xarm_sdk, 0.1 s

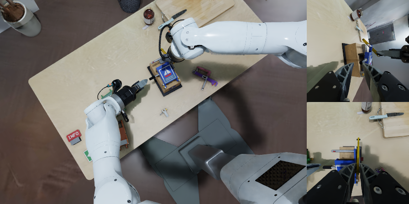R 524 -23 158, 20 -2 -98, -6 -100 0, 6. L 515 123 106, 20 -89 -42, -16 -45 88, 22. Camera 304 207 903, 14 -9 -99, -52 -85 0
right.set_servo_cartesian([523.5, -23.3, 157.6, 179.8, -11.5, -3.3])
right.set_gripper_position(62)
left.set_servo_cartesian([514.6, 122.7, 106.2, 115.5, -13.5, 6.5])
left.set_gripper_position(238)

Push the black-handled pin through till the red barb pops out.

right.set_servo_cartesian([517.0, -19.8, 158.5, 179.7, -12.3, -2.9])
right.set_gripper_position(0)
left.set_servo_cartesian([514.4, 122.7, 105.9, 115.5, -13.4, 6.4])
left.set_gripper_position(246)
